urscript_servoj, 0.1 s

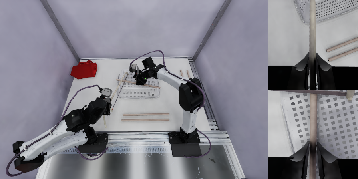R joints 30 114 90 -33 -30 -37, 384 -1 124, 17 69 -71, 97 -24 0, 14. L joints -56 38 42 -45 -29 -21, 173 173 199, 77 -29 -56, -35 -94 -1, 10. Camera -114 14 860, 51 1 -86, -1 -100 -2
servoj([0.5273, 1.9835, 1.5764, -0.5699, -0.5233, -0.6377]) # right
rq_move(213) # right
servoj([-0.9815, 0.6599, 0.7349, -0.7782, -0.5127, -0.3672]) # left
rq_move(224) # left

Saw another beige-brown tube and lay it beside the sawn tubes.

rq_move(255) # right
servoj([-0.9781, 0.6432, 0.7196, -0.7659, -0.5130, -0.3598]) # left
rq_move(255) # left
